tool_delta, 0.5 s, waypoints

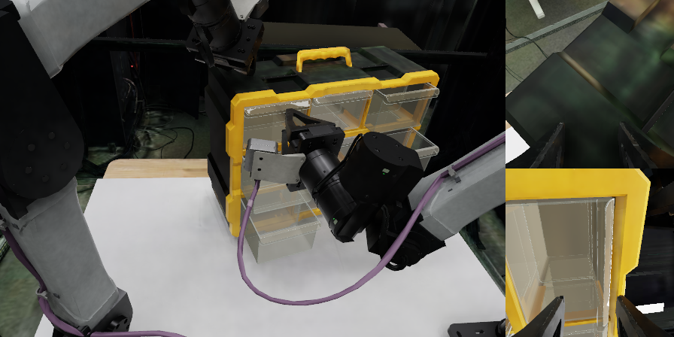R 72 282 475, -34 -13 93, 5 -99 -12, 35. L -11 228 567, 28 77 58, 90 0 -44, 36. Camera 554, 3 61 79, 100 -5 0

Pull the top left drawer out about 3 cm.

R506501510499502500501 L482501506499491501499
